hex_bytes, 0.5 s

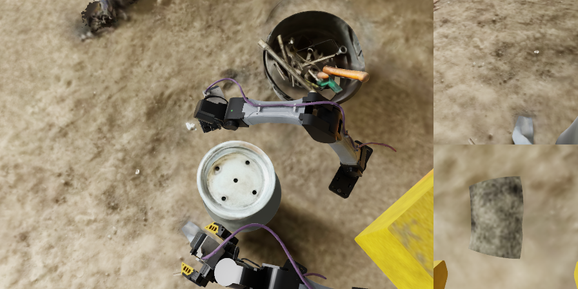R 0 1379 542, -19 88 43, 91 0 41, 82. L -50 1120 89, -72 52 46, 54 0 84, 93. Camera 1438, 0 95 30, 100 0 0

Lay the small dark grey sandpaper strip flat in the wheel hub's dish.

7F67FB8067FC80E808214800800800800800800000
